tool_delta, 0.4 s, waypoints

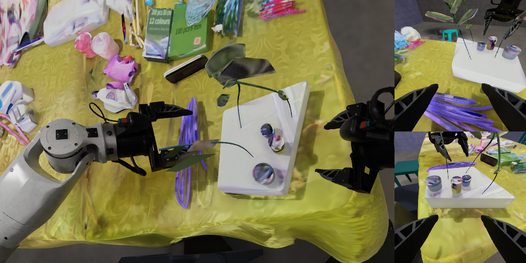R -6 635 195, -73 65 22, 29 0 96, 81. L -272 635 271, 80 56 21, 26 0 -97, 81. Camera 704, -35 86 36, 93 37 0

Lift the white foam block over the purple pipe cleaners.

R501501496500500500501 L504496495500500501502
